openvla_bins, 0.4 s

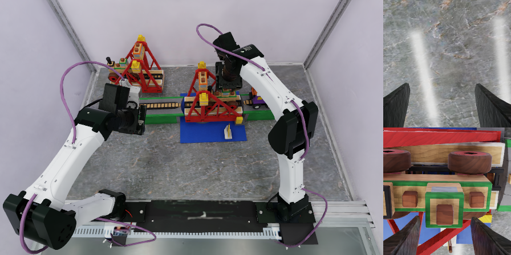R 138 -157 845, 2 0 100, 100 -3 -2, 43. L -204 -2 776, 14 -8 99, 98 15 -12, 54. Camera 850, -3 -49 -87

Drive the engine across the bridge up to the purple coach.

128 130 136 128 128 128 125 128 128 128 128 128 128 163
